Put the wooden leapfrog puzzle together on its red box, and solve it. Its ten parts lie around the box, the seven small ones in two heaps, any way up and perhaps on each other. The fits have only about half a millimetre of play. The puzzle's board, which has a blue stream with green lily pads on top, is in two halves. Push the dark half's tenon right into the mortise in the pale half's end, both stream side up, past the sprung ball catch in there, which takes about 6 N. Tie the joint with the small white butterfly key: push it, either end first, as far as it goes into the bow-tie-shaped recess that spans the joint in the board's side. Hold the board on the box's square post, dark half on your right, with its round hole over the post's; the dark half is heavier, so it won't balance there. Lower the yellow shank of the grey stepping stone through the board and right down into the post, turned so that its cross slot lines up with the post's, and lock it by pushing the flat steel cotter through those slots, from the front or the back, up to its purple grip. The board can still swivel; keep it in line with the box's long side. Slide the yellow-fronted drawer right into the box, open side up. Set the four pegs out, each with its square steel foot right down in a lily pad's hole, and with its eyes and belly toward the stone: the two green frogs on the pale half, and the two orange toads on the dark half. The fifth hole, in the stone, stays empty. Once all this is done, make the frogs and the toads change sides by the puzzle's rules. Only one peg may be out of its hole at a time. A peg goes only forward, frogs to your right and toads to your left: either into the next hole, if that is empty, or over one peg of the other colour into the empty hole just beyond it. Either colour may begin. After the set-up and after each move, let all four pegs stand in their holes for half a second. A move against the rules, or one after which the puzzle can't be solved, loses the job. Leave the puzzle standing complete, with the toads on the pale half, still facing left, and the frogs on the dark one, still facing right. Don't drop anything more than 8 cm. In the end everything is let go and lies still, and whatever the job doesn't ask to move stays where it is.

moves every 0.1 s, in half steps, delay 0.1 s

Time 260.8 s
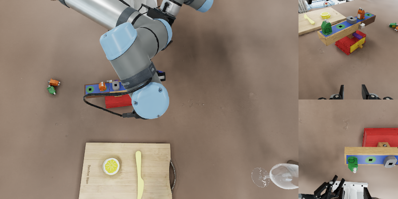C567 R499654338493575565401502487041 L506681378461573444417500556038

R442522499488488495500
R416528500484484493500
R392530505478482491500
R373528510476480491500
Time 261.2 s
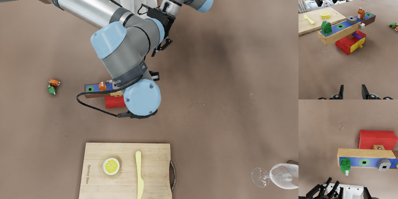C567 R492657338491579561402503481041 L506681378461573444417500556038

R357522518472478489500
R347514525470478489500
R342504533470478489500
R344492539470480489500
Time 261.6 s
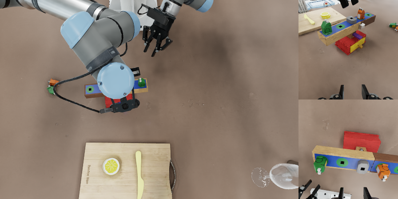C567 R475660340490586551404505472041 L506681378461573444417500556038

R354484542472482489500
R370478542474484491500
R392476537478486491500
R421478531484490493500
